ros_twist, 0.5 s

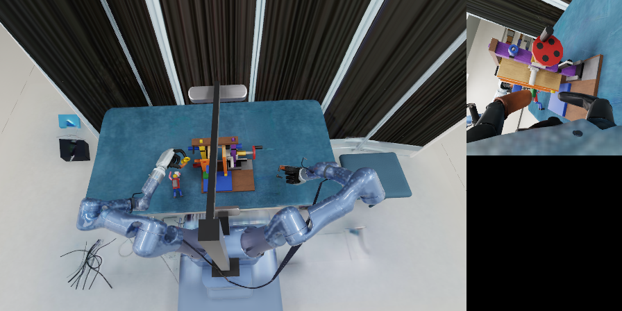R 353 -280 168, 53 84 -12, 22 -28 -94, 30, tips 3 101 112, -8 127 135, -13 79 74, -29 85 66, -47 88 59. L 408 188 185, 3 -89 -45, 99 -3 13, 21, tips -3 103 111, 14 125 133, 23 76 91, 36 82 75, 55 87 71. Camera -157 -29 1265, 47 -2 -88, -5 -100 -1

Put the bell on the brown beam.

right_twist: {linear: {x: 0.000, y: 0.000, z: 0.000}, angular: {x: 0.00, y: 0.00, z: 0.00}}
right_gripper: {position: 0.036}
right_thumb: {thumb_x: 0.000, thumb_y: 0.000, thumb_z: 0.000}
right_index: {index_x: 0.000, index_y: 0.000, index_z: 0.000}
right_middle: {middle_x: 0.000, middle_y: 0.000, middle_z: 0.000}
right_ring: {ring_x: 0.000, ring_y: 0.000, ring_z: 0.000}
right_little: {little_x: 0.000, little_y: 0.000, little_z: 0.000}
left_twist: {linear: {x: -0.062, y: -0.070, z: 0.090}, angular: {x: -0.65, y: 0.15, z: 0.10}}
left_gripper: {position: 0.000}
left_thumb: {thumb_x: 0.000, thumb_y: 0.000, thumb_z: 0.000}
left_index: {index_x: 0.000, index_y: 0.000, index_z: 0.000}
left_middle: {middle_x: 0.000, middle_y: 0.000, middle_z: 0.000}
left_ring: {ring_x: 0.000, ring_y: 0.000, ring_z: 0.000}
left_little: {little_x: 0.000, little_y: 0.000, little_z: 0.000}
